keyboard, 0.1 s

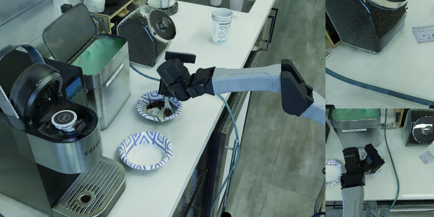R 9 741 1004, -24 32 92, 96 22 17, 28. Camera 790, 0 64 77, 100 0 0

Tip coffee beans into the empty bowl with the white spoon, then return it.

-
